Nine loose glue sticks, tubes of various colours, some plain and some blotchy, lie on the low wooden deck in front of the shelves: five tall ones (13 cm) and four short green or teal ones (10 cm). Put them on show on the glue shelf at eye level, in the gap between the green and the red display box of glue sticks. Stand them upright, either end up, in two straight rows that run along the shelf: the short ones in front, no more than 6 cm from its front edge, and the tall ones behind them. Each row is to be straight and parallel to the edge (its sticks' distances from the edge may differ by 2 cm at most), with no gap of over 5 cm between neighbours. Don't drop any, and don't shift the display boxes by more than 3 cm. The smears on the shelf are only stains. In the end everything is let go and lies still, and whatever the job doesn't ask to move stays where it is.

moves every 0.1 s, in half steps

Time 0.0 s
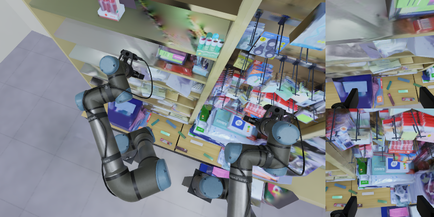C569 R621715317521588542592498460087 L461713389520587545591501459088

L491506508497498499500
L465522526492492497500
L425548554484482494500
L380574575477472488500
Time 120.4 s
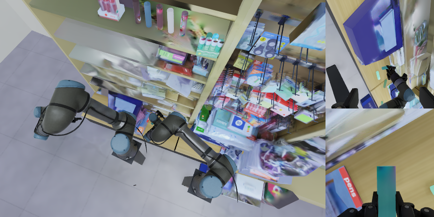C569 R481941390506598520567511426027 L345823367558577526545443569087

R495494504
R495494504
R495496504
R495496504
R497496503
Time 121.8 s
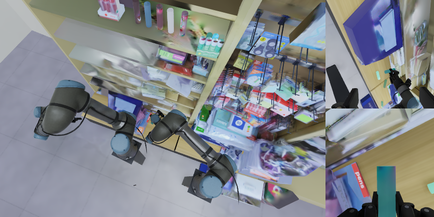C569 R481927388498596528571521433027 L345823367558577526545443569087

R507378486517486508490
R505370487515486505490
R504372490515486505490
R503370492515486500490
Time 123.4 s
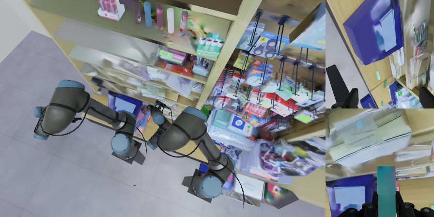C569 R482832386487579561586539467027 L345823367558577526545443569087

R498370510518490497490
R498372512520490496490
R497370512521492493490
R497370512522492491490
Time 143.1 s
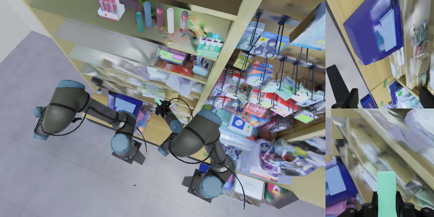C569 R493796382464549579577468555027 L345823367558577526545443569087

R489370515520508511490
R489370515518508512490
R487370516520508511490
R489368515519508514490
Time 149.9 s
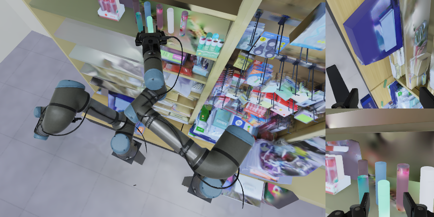C569 R486651412493513599600499507053 L345823367558577526545443569087

R505472455462500499500
R501486478478500499500
R500494489491500499500
hold
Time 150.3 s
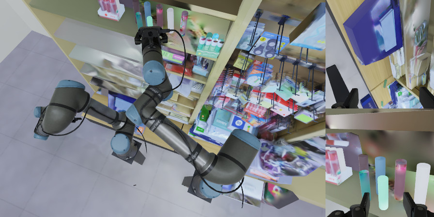C569 R486648407493525596600500507053 L345823367558577526545443569087

hold
hold
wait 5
R493520503498500496500
R473578509490498487500
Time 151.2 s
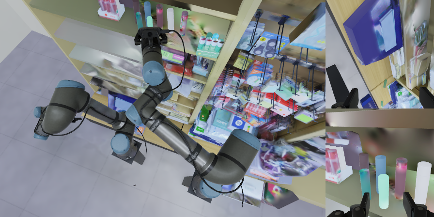C569 R485651407494527596600498507053 L345823367558577526545443569087

R449664513480494474500
R430756510470490460500
R431826497466486449500
R458726494477492466500
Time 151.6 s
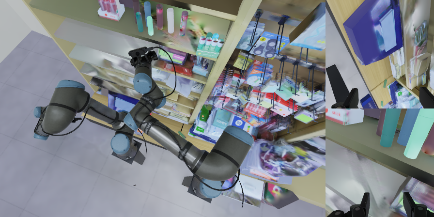C569 R474696408497544590596476515053 L345823367558577526545443569087

R476752475473490462500
R496802450466488451500
R499768452469488457500
R527760434469490457500
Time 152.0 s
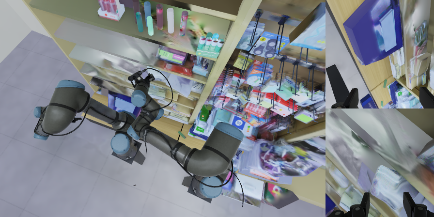C569 R474743401505560580586456528053 L345823367558577526545443569087

R559784410464488450500
R556750417470490456500
R576718409471488458500
R603714393469488457500
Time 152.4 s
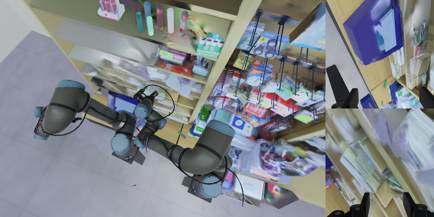C569 R486787384518571568569441543053 L345823367558577526545443569087

R592686404472490460500
R593644413477492466500
R598626413478492468500
R620638399474492463500
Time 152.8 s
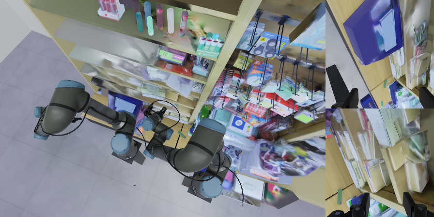C569 R505817366532576556550436558053 L345823367558577526545443569087

R574578438484496478500
R534532473493498490500
R508510492
hold
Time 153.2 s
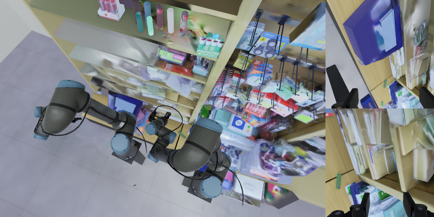C569 R512824360537576553545435562053 L345823367558577526545443569087

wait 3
R500508504
R502530510496502502500
R505564522490504502500
R509602531483508505500
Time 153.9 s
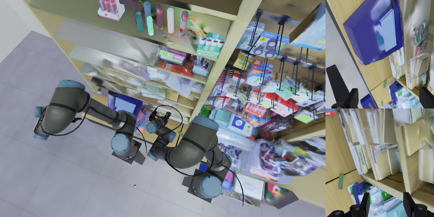C569 R513831363537578550547438563053 L345823367558577526545443569087

R516636539479510507500
R526666541476510510500
R539692540475510513500
R553714534474510515500
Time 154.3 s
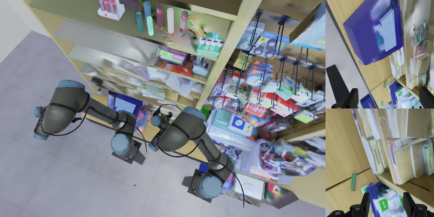C569 R518862370534587535554451568053 L345823367558577526545443569087

R568730523475512517500
R580738509476510519500
R590740492478510520500
R596732475479508522500
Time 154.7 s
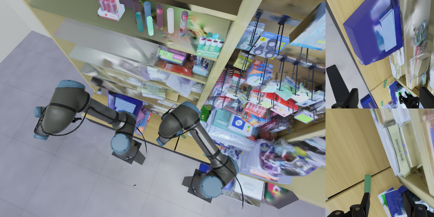C569 R533905371525595519564469571053 L345823367558577526545443569087

R597716457482508523500
R592694446485506521500
R583666439489506520500
R568636441492506517500
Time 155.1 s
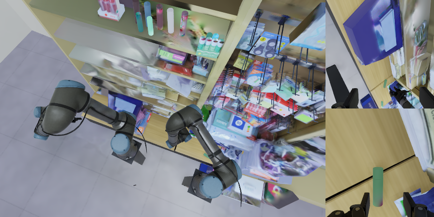C569 R549940361512599509570485570053 L345823367558577526545443569087

R551598450495504513500
R532560467497502508500
R514526487
R504506498
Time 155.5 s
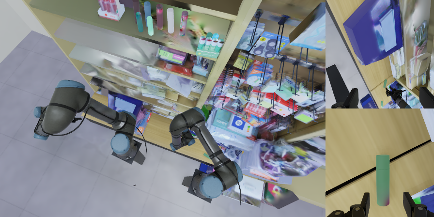C569 R554950355508599507571490569053 L345823367558577526545443569087

hold
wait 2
R496508506497500497500
R491516510493502494500
R488522514492502491500
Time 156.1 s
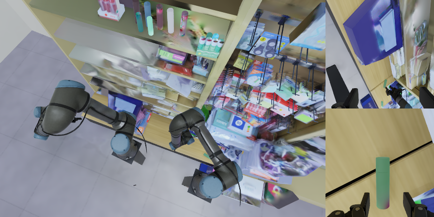C569 R553952356510599504572490569053 L345823367558577526545443569087

R489522511492502491500
R491524510492502491500
R491524510492502492500
R492526508493502494500
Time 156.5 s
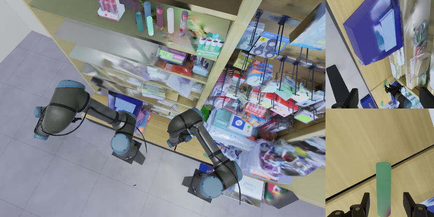C569 R552956358515599499572490569053 L345823367558577526545443569087

R492524508495500493500
R494526507
R494526507
R498528505
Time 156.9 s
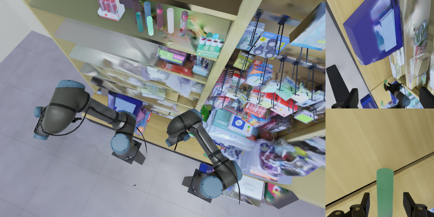C569 R551960359518598497572489569053 L345823367558577526545443569087

R497526503
R499522503
R501518502
R500512500
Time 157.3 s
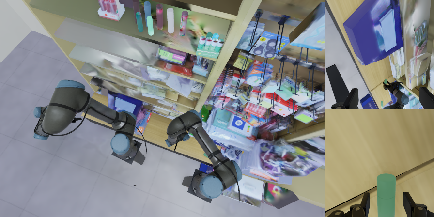C569 R550964360518598497572489569053 L345823367558577526545443569087

R502510499
R500506500500500500460
R500504500500500500460
R500502500500500500460
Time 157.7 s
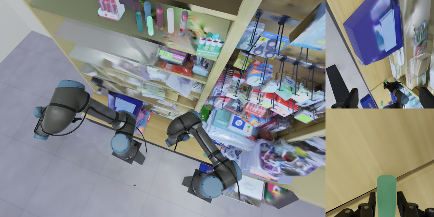C569 R550965360518598497572489569031 L345823367558577526545443569087

R502502499500500500464
R502502499500500500473
R502500499500500500473
R500488500500500500473
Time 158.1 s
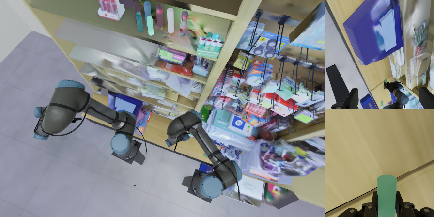C569 R550965360518598497572489569027 L345823367558577526545443569087

R497474499
R492448501503500501490
R486430504505500502490
R481414502510502502490
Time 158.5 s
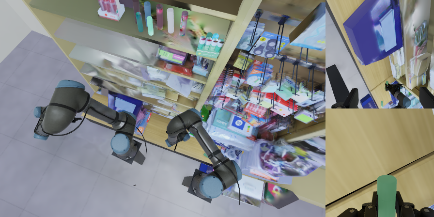C569 R549956359517599499572488569027 L345823367558577526545443569087

R478408499512502502490
R478418499513502501490
R480432500512502502490
R486452502510502502490
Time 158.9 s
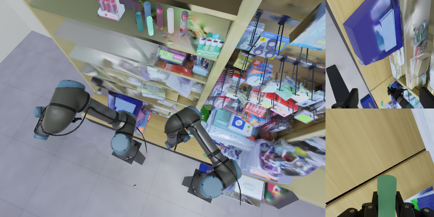C569 R546942358516599506573484567027 L345823367558577526545443569087

R489462500507502501490
R493480503
R495490504
R498498505
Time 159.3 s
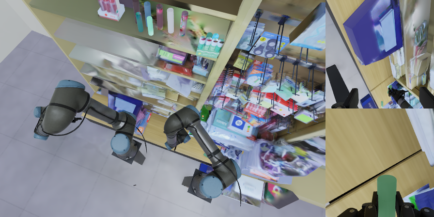C569 R545939358516598508573483566027 L345823367558577526545443569087

R497498503
R497498503
R499498503
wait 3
R494478501504500500490
R487456499509500501490
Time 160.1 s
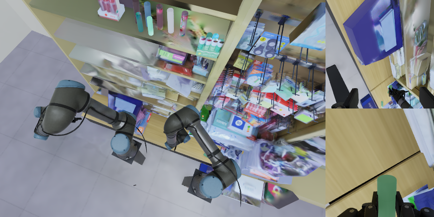C569 R544936359516598510573482566027 L345823367558577526545443569087

R478424499514502503490
R475408498517504504490
R471388499519506505490
R470378502520506507490
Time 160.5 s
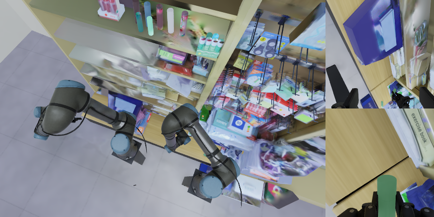C569 R540919359514597520575477561027 L345823367558577526545443569087

R470372506518506507490
R472370510515506509490
R475372513512506508490
R477372516512506508490
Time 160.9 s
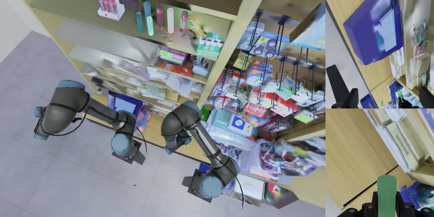C569 R535895361510595529579475556027 L345823367558577526545443569087

R477372518512506508490
R479372518512506508490
R479372518512504508490
R479372518512504508490
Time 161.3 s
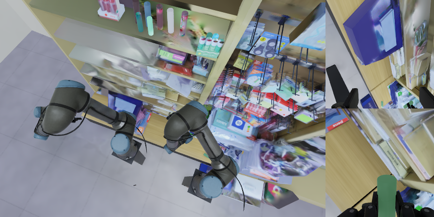C569 R530872365506593536582475551027 L345823367558577526545443569087

R479372518515504509490
R479372518515506509490
R478372516515506509490
R477370516514506507490
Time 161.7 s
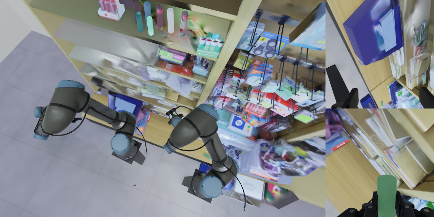C569 R526848368502589545585475546027 L345823367558577526545443569087

R478372516517504508490
R478372516518504507490
R478374514518504507490
R478372514518506507490
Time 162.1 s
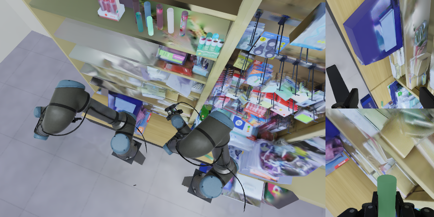C569 R522824371499584555588474541027 L345823367558577526545443569087

R478372516518506507490
R478372516519506509490
R477372516517506510490
R477372516517506510490
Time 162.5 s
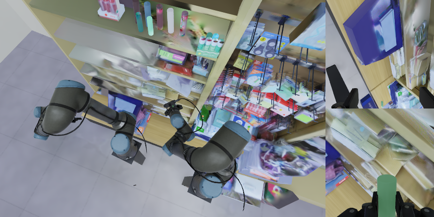C569 R518800374497577564591475534027 L345823367558577526545443569087

R477370518517506510490
R477370518519506509490
R478370520519506509490
R477370518517506510490
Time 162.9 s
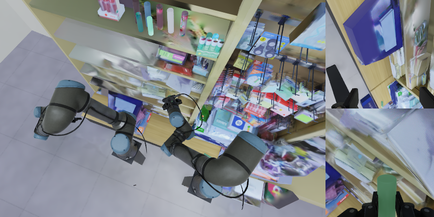C569 R514777378495568573593477528027 L345823367558577526545443569087

R479372518517506510490
R477370518517506510490
R480370519517506510490
R479370518515506509490
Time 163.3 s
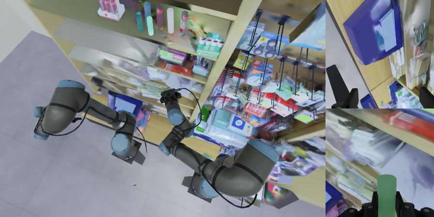C569 R511753381494559580596481522027 L345823367558577526545443569087

R479370518515506509490
R477370516514506507490
R479370518515506509490
R478370516514506507490
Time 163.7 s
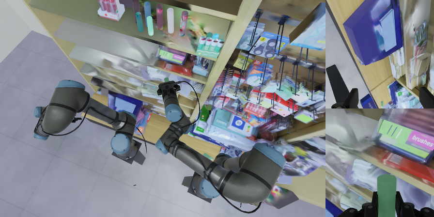C569 R507729384494551586597484516027 L345823367558577526545443569087

R479372518514506507490
R479370518514506507490
R480372519513506510490
R479370522513506510490
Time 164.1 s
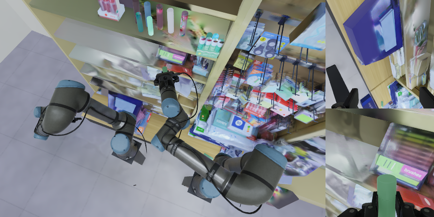C569 R503705388495543590599488511027 L345823367558577526545443569087

R479372528515506511490
R481374532515506511490
R484378539518508512490
R485378546520508511490
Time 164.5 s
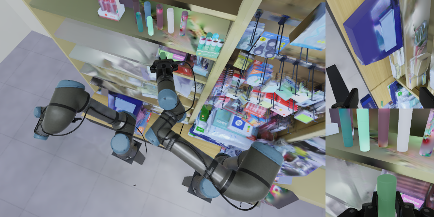C569 R500681394496533594600494506027 L345823367558577526545443569087

R489386561524508511490
R490388569525508509490
R494408572522508506490
R495420570517506504490
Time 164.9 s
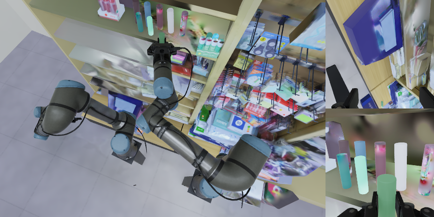C569 R499661406500518598600499500027 L345823367558577526545443569087

R499442564512502502490
R498452557507502501490
R497470545
R496476536
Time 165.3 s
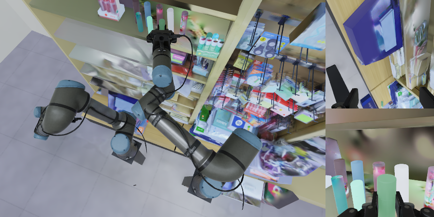C569 R499652415501514599600501499027 L345823367558577526545443569087

R496490521
R498498510
R497506503
R497504503
R499504503
R496504502
R498504501
R498504501
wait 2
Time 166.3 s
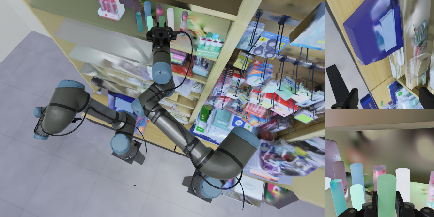C569 R499651417501514599600500499027 L345823367558577526545443569087

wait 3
R499504509
R500510515
R502512521
R504510520
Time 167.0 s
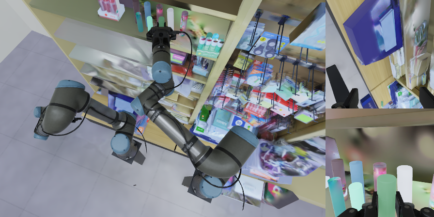C569 R499654420501514599600500499027 L345823367558577526545443569087

R502510521
R502510521
R502512519
R503512518
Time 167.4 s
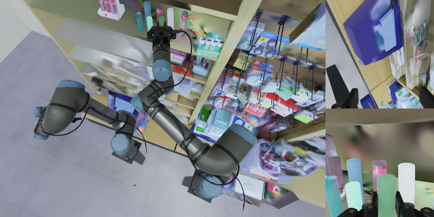C569 R499657423501514599600500499027 L345823367558577526545443569087

R503514516
R503516516
R501516513
R500518511
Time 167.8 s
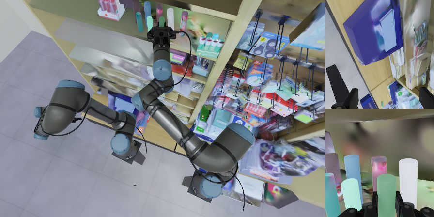C569 R499660426501514599600500499027 L345823367558577526545443569087

R501518506
R502516506
R503512503
R502508504
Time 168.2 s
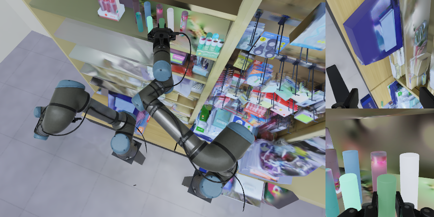C569 R499662427501514599600500499027 L345823367558577526545443569087

R501506502
hold
R502502499501500497517
R502500499501500497517
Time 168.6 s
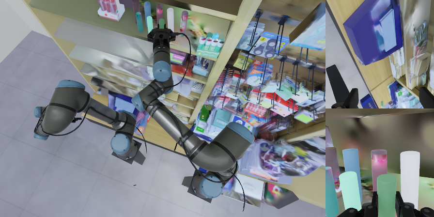C569 R499663427501514599600499499031 L345823367558577526545443569087

R502500499502500499517
R502498499501500502509
R501492491
R501488482
